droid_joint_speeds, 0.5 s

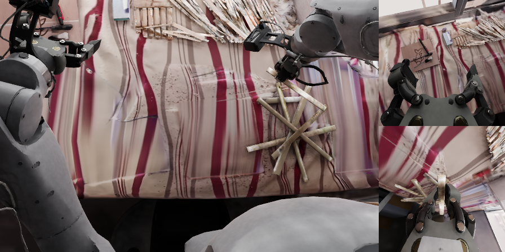R joints 25 -94 -79 -74 50 -18 37, 426 -155 73, -11 -1 -99, 77 -63 -8, 15. L joints 84 -85 -117 -117 62 -34 -70, 451 348 217, 77 -21 -60, -25 -97 1, 121. Camera 152 204 852, 18 -15 -97, -2 -99 15

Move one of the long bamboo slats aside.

[-0.32, -0.21, -0.12, 0.51, -0.93, -0.54, -0.51, 1.00, 0.00, 0.00, 0.00, 0.00, 0.00, 0.00, 0.00, 0.00]
